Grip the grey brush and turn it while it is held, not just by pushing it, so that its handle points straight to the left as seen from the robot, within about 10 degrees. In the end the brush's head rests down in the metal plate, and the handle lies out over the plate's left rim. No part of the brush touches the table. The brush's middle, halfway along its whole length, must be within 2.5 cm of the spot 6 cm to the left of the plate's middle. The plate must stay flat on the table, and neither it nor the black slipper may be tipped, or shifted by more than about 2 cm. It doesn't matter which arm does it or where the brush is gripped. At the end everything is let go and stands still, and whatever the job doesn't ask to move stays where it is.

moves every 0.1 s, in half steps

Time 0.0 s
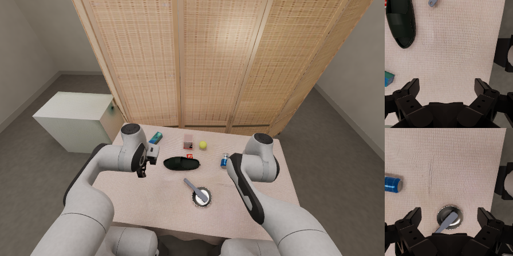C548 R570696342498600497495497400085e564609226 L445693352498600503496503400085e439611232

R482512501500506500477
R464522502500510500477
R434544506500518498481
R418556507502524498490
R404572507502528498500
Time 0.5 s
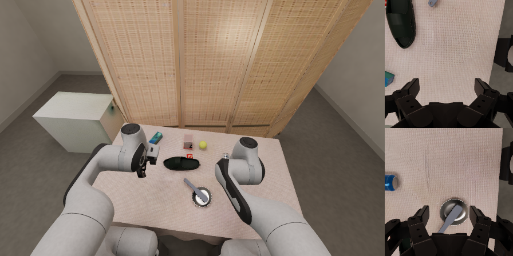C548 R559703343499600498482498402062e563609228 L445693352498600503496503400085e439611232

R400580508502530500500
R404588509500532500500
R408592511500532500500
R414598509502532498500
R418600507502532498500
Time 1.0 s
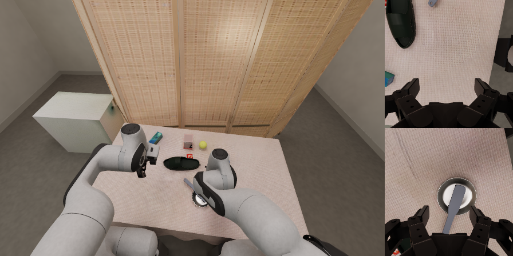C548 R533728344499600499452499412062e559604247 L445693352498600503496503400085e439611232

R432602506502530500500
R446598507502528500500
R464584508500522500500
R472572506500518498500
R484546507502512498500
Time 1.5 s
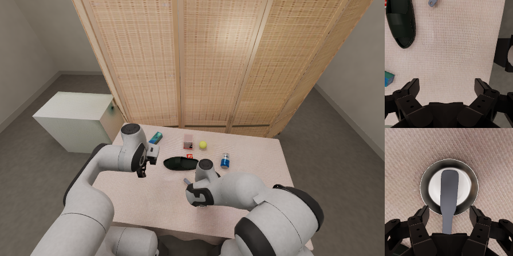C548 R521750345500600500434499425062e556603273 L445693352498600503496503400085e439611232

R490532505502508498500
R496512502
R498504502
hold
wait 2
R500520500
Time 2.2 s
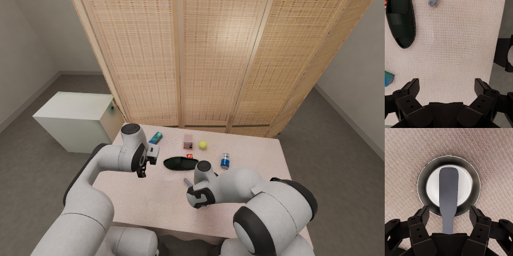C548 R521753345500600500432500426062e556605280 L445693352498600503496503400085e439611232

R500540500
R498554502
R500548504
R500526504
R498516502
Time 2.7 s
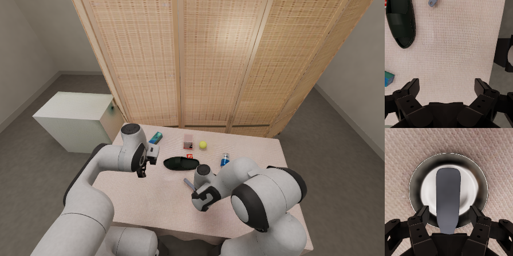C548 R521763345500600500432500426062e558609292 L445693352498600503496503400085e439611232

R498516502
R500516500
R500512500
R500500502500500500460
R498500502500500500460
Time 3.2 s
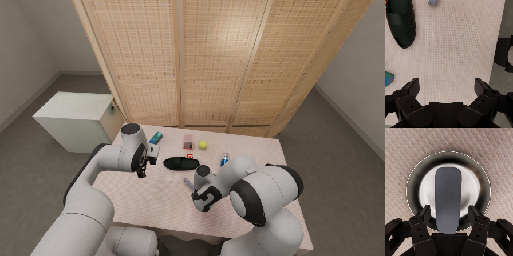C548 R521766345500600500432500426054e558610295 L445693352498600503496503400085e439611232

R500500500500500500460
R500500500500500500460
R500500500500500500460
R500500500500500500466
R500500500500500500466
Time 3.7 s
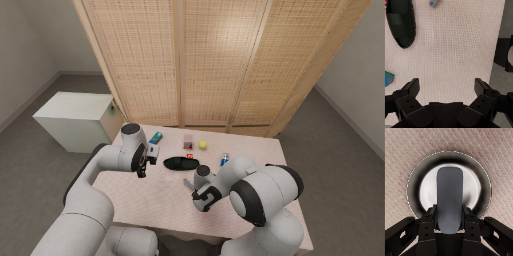C548 R521766345500600500432500426035e558610295 L445693352498600503496503400085e439611232

R500500500500500500466
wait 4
R500492500500498500490
R500484500500494500490
R500476498500494500490
R502474498500494500490
R502484498
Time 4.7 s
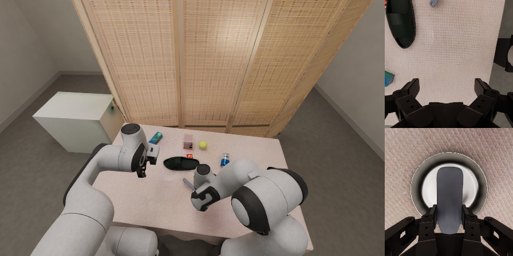C548 R520761345500600500436500423035e558608290 L445693352498600503496503400085e439611232

R502494500
hold
hold
hold
hold
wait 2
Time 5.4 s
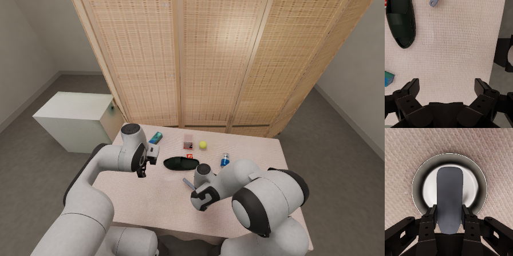C548 R521761345500600500436500423035e558607289 L445693352498600503496503400085e439611232

R498500498500488500490
R498500496500478500490
R498500494500472500490
R498500492500468500490
R498500492500466500490
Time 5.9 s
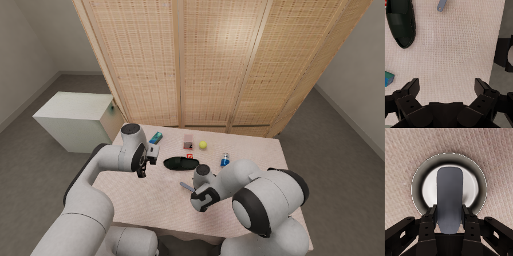C548 R520761344500600500456500410035e558607289 L445693352498600503496503400085e439611232

R498500494500468500490
R502498494500468500490
R502498494500466500490
R502500492500468500490
R500502494500468500490
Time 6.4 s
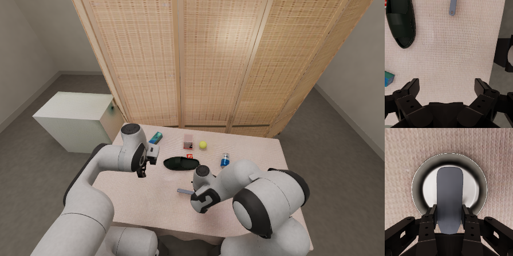C548 R519761342500600500486500401035e558607289 L445693352498600503496503400085e439611232

R500508494500474500490
R502514496500482500490
R502512498500492500490
R500510502
R498510502
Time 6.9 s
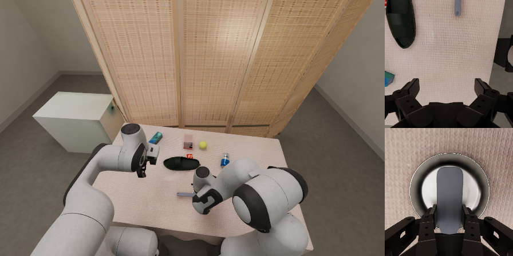C548 R519764342500600500496500400035e559608292 L445693352498600503496503400085e439611232

R498510500
R500510500
R500506502
hold
hold
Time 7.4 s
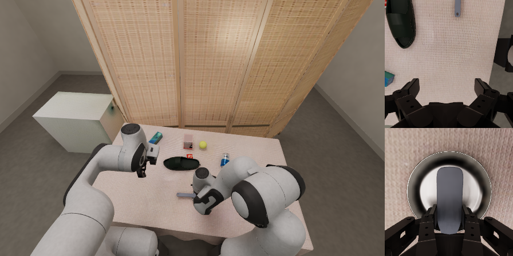C548 R519765342500600500496500400035e559609294 L445693352498600503496503400085e439611232

hold
hold
R500500500500500500528
R500498500500500500528
R500496500500500500528
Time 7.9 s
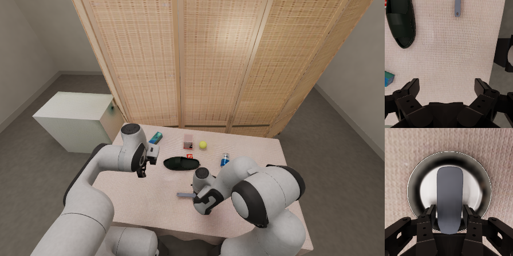C548 R519766342500600500496500400046e559609293 L445693352498600503496503400085e439611232

R500494500500500500520
R502474500500498500511
R504454498
R504420498
R500402494
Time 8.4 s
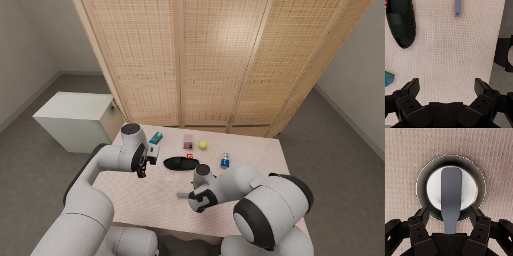C548 R519755342500600500497500400062e557605280 L445693352498600503496503400085e439611232

R500394494
R500396494
R502446496
R504488500
R504512498
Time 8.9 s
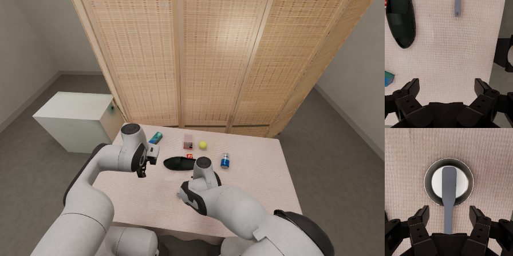C548 R519739341500600499497499400062e551603256 L445693352498600503496503400085e439611232

R504504502
hold
hold
hold
hold
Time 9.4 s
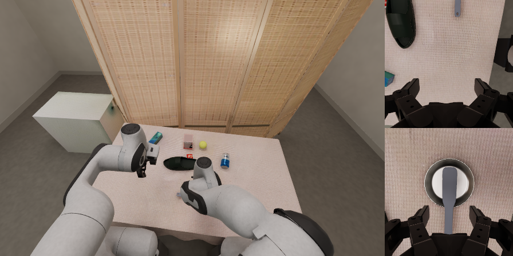C548 R519739342500600500497500400062e551603256 L445693352498600503496503400085e439611232

hold
hold
hold
hold
hold
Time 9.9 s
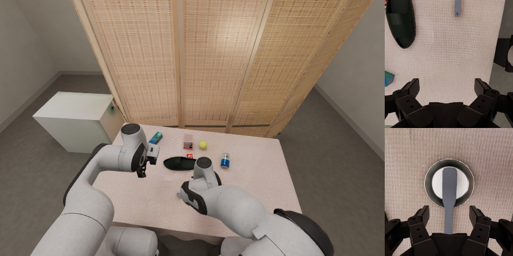C548 R519739342500600500497500400062e551603256 L445693352498600503496503400085e439611232

hold
hold
hold
hold
hold
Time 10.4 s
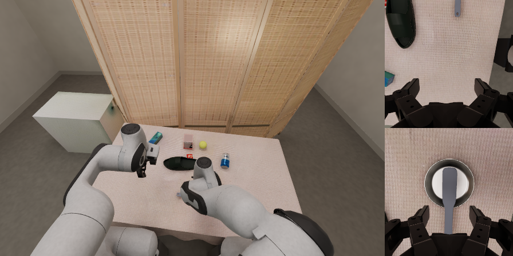C548 R519739342500600500497500400062e551603256 L445693352498600503496503400085e439611232

done
